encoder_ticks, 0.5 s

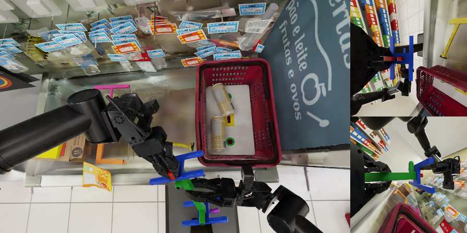R joints 16 -43 34 -113 -52 8 47, 194 34 198, 8 100 4, 73 -3 -68, 29. L joints -109 43 -126 -100 -140 46 72, 256 75 327, -65 -34 -68, 21 -94 27, 14. Camera 296 -6 882, 24 12 -96, -1 -99 -13
2230,1559,2438,766,1455,2136,2586,29,807,2535,619,908,452,2572,2872,14

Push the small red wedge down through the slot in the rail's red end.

2230,1559,2438,766,1455,2136,2586,0,817,2497,592,968,453,2615,2858,0
